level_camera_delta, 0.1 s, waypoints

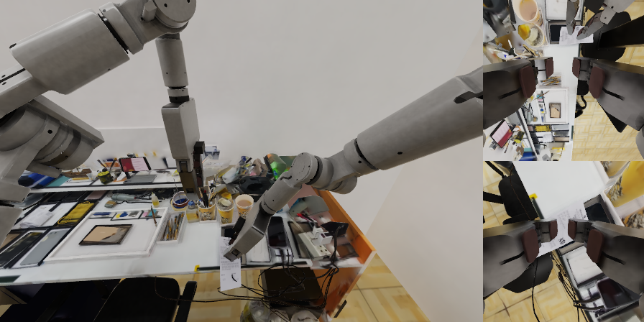R -46 586 372, -40 90 17, 41 1 91, 32. L -150 351 425, 1 100 0, 1 0 -100, 49. Base. Camera 635, 0 49 87, 100 1 0

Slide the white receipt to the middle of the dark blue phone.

R496507503500500501498 L500500500500500501500 B500500501
